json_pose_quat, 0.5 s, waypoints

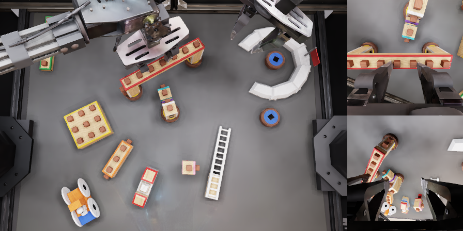R 238 -152 190, -15 36 -92, -47 -85 -26, 50. L 216 40 120, -1 2 -100, -50 87 2, 45. Camera 3 0 712, 14 0 -99, 0 -100 0
{"right": {"position": [0.238, -0.152, 0.190], "rotation": [0.163, -0.954, 0.224, 0.119], "gripper": 0.050}, "left": {"position": [0.216, 0.040, 0.120], "rotation": [0.001, 0.256, -0.967, -0.010], "gripper": 0.045}}

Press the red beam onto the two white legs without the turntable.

{"right": {"rotation": [0.164, -0.953, 0.224, 0.118], "gripper": 0.051}, "left": {"position": [0.238, 0.047, 0.163], "rotation": [-0.004, 0.057, -0.998, -0.004], "gripper": 0.000}}
